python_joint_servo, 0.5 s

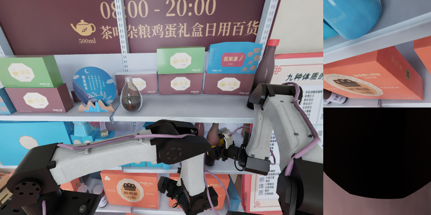R joints -11 167 58 83 -58 -22, 417 -189 -187, 63 74 -24, 76 -65 0, 60. L joints -65 180 97 -14 -62 -64, 281 -7 -309, 78 43 -46, 17 -84 -51, 87. Camera -152 -37 311, 87 13 -47, 13 -99 -3
right.servo_j([-0.190, 2.915, 1.007, 1.454, -1.005, -0.389])
right.gripper.move(0.060)
left.servo_j([-1.132, 3.145, 1.691, -0.252, -1.091, -1.111])
left.gripper.move(0.087)

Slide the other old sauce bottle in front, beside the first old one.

right.servo_j([-0.116, 2.856, 0.993, 1.442, -1.111, -0.449])
right.gripper.move(0.019)
left.gripper.move(0.086)
